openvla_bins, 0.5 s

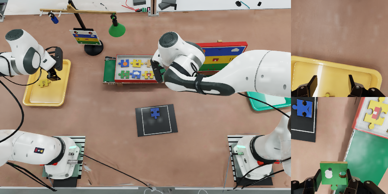R 156 -103 936, 20 29 93, -25 -91 34, 50. L -510 -134 1012, 3 32 95, 15 93 -33, 62. Camera 1042, -3 -32 -95

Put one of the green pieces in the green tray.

168 146 120 128 133 150 31 174 126 122 129 129 133 175
